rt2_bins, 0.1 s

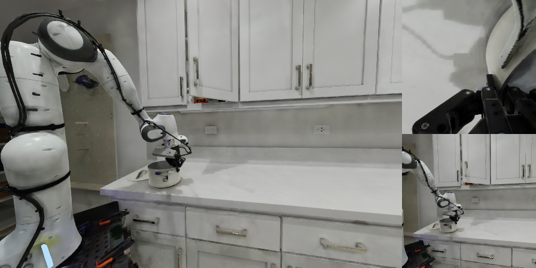R 495 87 97, 25 17 -95, -47 88 4, 4. Camera 153 -599 350, 61 79 -5, 79 -61 -2

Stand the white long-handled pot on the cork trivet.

0 128 128 128 128 128 128 254
